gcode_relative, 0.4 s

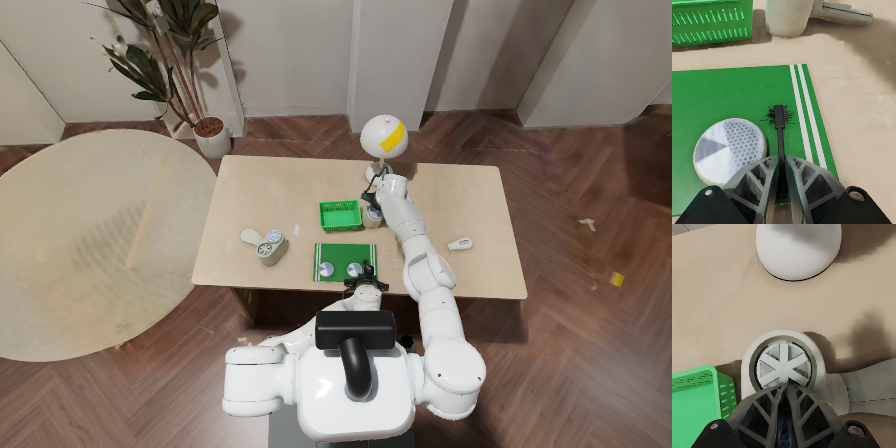R 675 -125 75, 43 10 -90, -14 -98 -17, 6. L 409 -81 13, 70 -9 -71, -13 -99 0, 4. Camera -121 46 1245, 52 -2 -86, 0 -100 1

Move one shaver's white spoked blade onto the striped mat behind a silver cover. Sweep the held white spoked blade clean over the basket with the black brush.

T1 G91 G1 X0.4 Y-1.4 Z5.6 A0.1 B0.0 C-0.1 S0.0
T2 G91 G1 X4.1 Y4.2 Z27.3 A0.3 B-0.1 C-0.9 S0.0
